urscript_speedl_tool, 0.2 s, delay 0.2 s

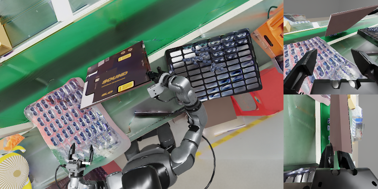R 5 789 95, -72 62 31, -34 -71 62, 10. L -307 829 -238, 8 24 97, 100 -4 -7, 80. Camera 1032, -3 100 1, 100 3 0

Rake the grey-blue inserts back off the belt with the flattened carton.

speedl(in_tool([0.025, -0.062, -0.089, 0.08, 0.12, -0.08]), a=5) # right
rq_move(255) # right
speedl(in_tool([0.000, 0.000, 0.000, 0.00, 0.00, 0.00]), a=5) # left
rq_move(0) # left
